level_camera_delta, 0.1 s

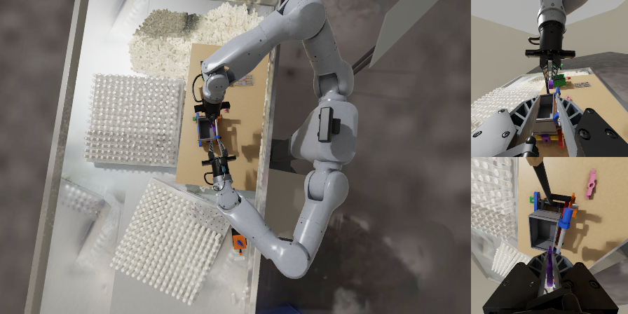R -103 920 220, -13 91 -39, 96 22 19, 4. L -88 907 126, -23 19 96, 96 20 19, 26. Camera 1167, 0 100 7, 100 0 0

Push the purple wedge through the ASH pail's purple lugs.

R500500500500500500496 L506504507508501502501
